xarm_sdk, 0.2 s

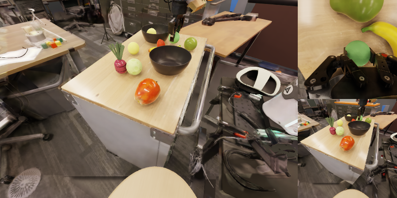R 527 -219 42, 2 0 -100, 19 98 0, 51. Camera 378 466 310, 27 -61 -75, -92 -40 -1
arm.set_servo_cartesian([527.2, -219.5, 42.0, -179.9, 1.2, 169.3])
arm.set_gripper_position(493)

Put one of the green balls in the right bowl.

arm.set_servo_cartesian([533.1, -222.0, 111.5, -179.8, 0.3, 169.3])
arm.set_gripper_position(107)
